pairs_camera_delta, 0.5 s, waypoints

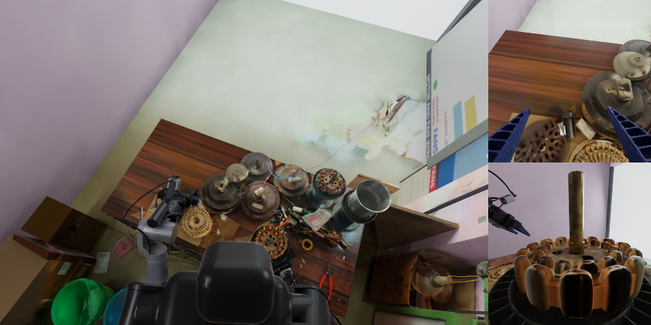R 99 327 1033, -43 -87 25, 90 -39 20, 89. L -258 110 1117, 13 -46 88, 98 18 -5, 103. Camera 1267, 2 -44 -90

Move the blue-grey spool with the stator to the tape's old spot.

R: position x=+106 y=+56 z=-20 rotation rx=-1.2 ry=+8.7 rz=+17.8 grip=-6
